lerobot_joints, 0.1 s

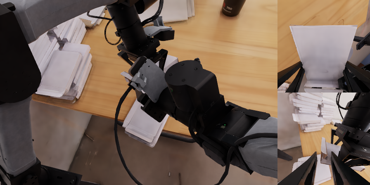R joints 55 93 48 19 -1 -16, 264 76 147, 50 74 -45, 87 -43 25, 36. L joints -26 123 108 -81 24 10, 325 76 114, -26 -34 -91, -50 -75 42, 86. Camera 40 -10 558, 43 19 -88, 23 -97 -10
{"right_j1.pos": 55.1, "right_j2.pos": 93.4, "right_j3.pos": 48.2, "right_j4.pos": 18.6, "right_j5.pos": -0.8, "right_j6.pos": -16.5, "right_grip.pos": 37, "left_j1.pos": -25.9, "left_j2.pos": 123.0, "left_j3.pos": 108.2, "left_j4.pos": -80.6, "left_j5.pos": 24.4, "left_j6.pos": 9.6, "left_grip.pos": 88}

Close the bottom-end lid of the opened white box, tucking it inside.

{"right_j1.pos": 55.7, "right_j2.pos": 94.2, "right_j3.pos": 49.3, "right_j4.pos": 19.0, "right_j5.pos": 0.1, "right_j6.pos": -14.7, "right_grip.pos": 36, "left_j1.pos": -25.9, "left_j2.pos": 123.0, "left_j3.pos": 108.2, "left_j4.pos": -80.5, "left_j5.pos": 24.4, "left_j6.pos": 9.6, "left_grip.pos": 85}
